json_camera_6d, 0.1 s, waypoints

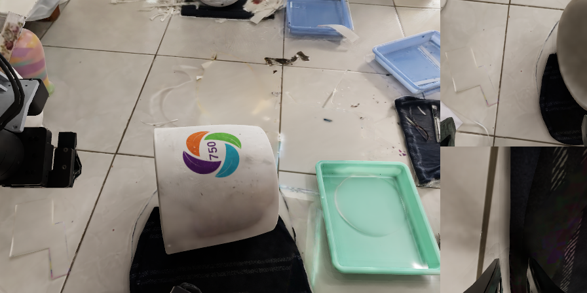R 16 331 601, -1 48 88, -8 -88 47, 22. L -245 29 480, 0 21 98, 100 -1 0, 98. Camera 702, 0 -63 -78
{"right": {"position": [0.016, 0.331, 0.601], "rotation": [-0.997, 0.063, -0.047, -0.077, -0.878, 0.473], "gripper": 0.022}, "left": {"position": [-0.245, 0.029, 0.480], "rotation": [-0.009, -0.977, 0.211, 1.000, -0.010, -0.001], "gripper": 0.098}}

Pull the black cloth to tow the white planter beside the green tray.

{"right": {"position": [0.016, 0.320, 0.594], "rotation": [-0.998, 0.055, -0.041, -0.068, -0.887, 0.456], "gripper": 0.046}, "left": {"position": [-0.246, 0.029, 0.479], "rotation": [-0.015, -0.979, 0.204, 1.000, -0.016, -0.001], "gripper": 0.098}}
